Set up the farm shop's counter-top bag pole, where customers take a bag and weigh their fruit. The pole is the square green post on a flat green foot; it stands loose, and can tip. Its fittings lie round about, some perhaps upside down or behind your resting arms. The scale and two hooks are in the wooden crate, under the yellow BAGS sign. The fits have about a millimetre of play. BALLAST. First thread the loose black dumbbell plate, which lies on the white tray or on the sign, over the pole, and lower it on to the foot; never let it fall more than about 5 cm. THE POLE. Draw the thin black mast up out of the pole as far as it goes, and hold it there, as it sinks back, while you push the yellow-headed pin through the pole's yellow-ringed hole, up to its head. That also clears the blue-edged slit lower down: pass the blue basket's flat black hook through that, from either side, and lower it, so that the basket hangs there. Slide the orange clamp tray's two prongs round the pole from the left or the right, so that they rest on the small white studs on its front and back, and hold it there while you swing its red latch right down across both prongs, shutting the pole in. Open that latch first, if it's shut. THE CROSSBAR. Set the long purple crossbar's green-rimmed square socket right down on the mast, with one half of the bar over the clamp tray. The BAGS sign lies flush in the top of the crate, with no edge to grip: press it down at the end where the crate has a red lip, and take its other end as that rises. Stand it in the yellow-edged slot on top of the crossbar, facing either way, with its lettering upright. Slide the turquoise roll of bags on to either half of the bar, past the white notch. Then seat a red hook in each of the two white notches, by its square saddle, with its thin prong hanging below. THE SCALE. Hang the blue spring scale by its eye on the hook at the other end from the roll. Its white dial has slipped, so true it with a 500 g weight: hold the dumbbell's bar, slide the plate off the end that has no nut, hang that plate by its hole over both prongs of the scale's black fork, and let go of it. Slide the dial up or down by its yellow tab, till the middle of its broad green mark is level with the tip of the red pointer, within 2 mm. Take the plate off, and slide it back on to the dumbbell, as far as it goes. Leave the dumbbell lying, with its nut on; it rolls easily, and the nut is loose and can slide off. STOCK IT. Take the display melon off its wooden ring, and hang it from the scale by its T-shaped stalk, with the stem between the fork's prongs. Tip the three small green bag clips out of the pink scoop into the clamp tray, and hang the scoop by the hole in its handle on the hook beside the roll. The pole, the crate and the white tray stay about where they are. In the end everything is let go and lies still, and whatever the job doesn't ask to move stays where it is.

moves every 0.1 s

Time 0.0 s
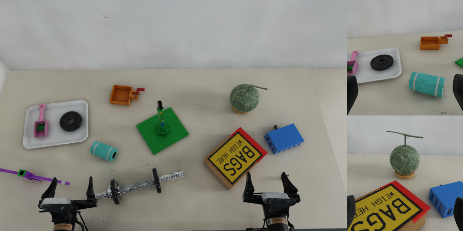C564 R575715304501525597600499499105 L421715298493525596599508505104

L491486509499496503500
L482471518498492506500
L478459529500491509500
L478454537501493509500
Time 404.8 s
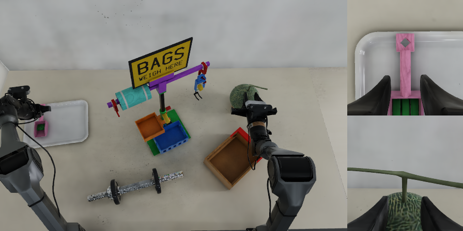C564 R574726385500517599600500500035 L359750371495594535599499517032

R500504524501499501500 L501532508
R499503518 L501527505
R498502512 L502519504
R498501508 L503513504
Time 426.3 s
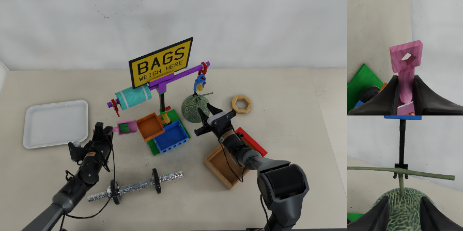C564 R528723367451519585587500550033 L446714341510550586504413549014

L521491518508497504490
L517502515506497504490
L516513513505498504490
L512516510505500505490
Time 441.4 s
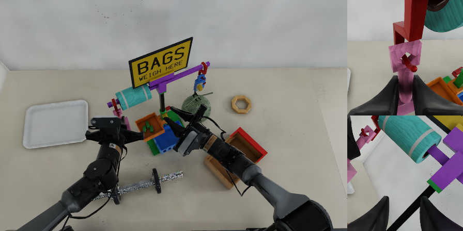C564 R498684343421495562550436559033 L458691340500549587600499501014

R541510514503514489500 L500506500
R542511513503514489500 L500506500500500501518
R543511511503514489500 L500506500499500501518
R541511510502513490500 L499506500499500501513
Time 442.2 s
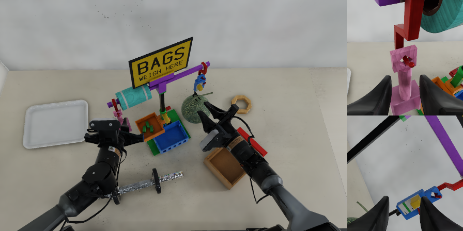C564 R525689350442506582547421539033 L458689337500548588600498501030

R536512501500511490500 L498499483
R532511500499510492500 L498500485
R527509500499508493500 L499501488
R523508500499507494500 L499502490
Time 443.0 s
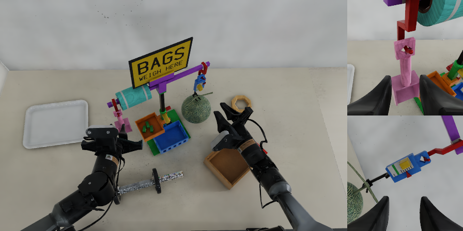C564 R537692351454511588542415533033 L458686331500548588600499501030

R502503498 L500500490
R502503498 L500500491
R501503499 L500499491
R501502499 L500500493
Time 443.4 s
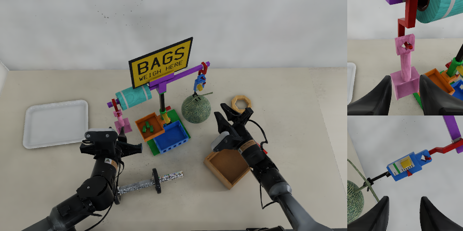C564 R537693350454512588542415533033 L458685328499549587600499501030

L500501495
L501501497
L501502498
L501502499
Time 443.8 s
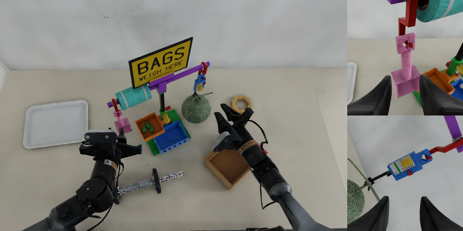C564 R537693350454512588542415533033 L458685328499549587600499501030

L501502499
hold
hold
hold
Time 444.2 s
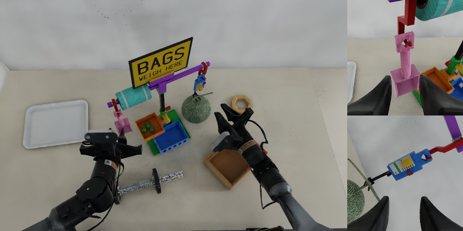C564 R537693350454512588542416533033 L458685327500549587600499501030

hold
hold
hold
hold
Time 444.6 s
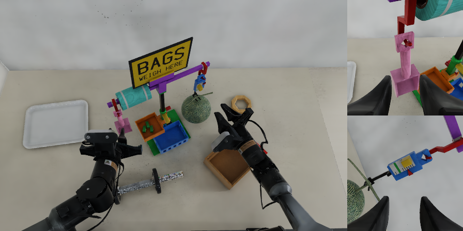C564 R537693350454512588542416533033 L458685327500549587600499501030

hold
hold
hold
hold
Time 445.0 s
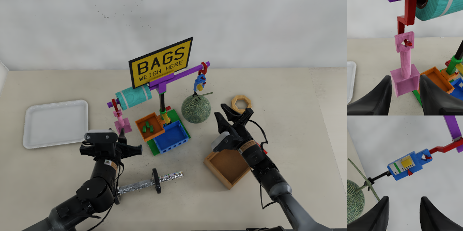C564 R537693350454512588542416533033 L458685327500549587600499501030

hold
hold
hold
hold
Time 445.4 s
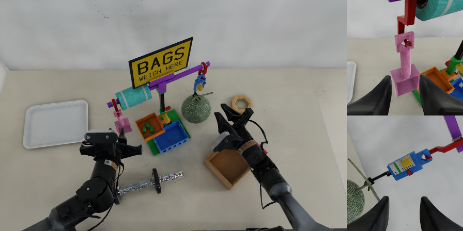C564 R537693350454512588542416533033 L458685327500549587600499501030

done
